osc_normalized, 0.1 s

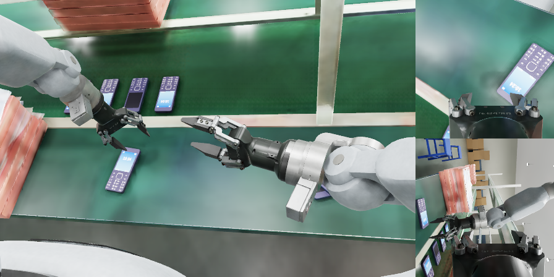R 360 -1 302, 28 96 1, 4 -2 100, 74. L 495 240 51, 1 -24 -97, -46 86 -22, 75. Camera -2 -214 863, 51 26 -82, 14 -97 -22

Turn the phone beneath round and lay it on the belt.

[0.000, 0.000, 0.000, 0.000, 0.000, 0.000, -0.46, -0.014, 0.012, -0.002, 0.032, 0.002, -0.149, -0.47]
